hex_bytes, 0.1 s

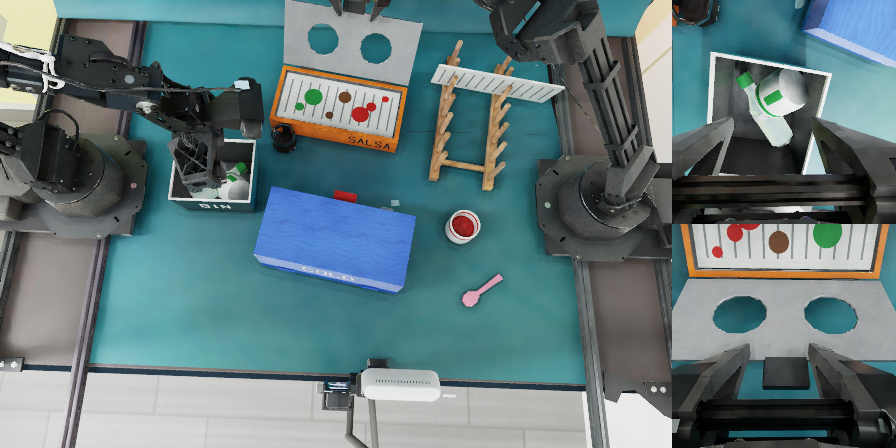R 42 669 562, -3 99 -16, -98 0 19, 49. L -179 697 298, 21 98 -2, 14 -5 -99, 64. Camera 836, 1 96 26, 100 -1 0

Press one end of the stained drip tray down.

8447CF7D080E7FD8A938C85A7567F87228986DD001
